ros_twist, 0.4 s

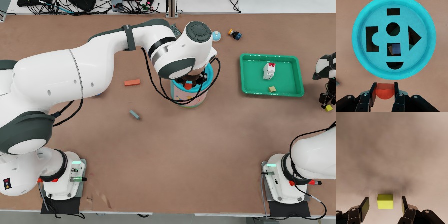R 331 -830 20, -46 -18 -87, 36 -93 0, 61. L 321 -64 262, 10 -1 -99, -8 -100 0, 34. Camera -98 3 1024, 36 2 -93, 1 -100 -2

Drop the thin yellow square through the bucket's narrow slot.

right_twist: {linear: {x: 0.000, y: 0.001, z: 0.000}, angular: {x: -0.02, y: 0.01, z: 0.00}}
right_gripper: {position: 0.004}
left_twist: {linear: {x: 0.033, y: -0.017, z: -0.026}, angular: {x: 0.00, y: 0.00, z: -0.01}}
left_gripper: {position: 0.000}
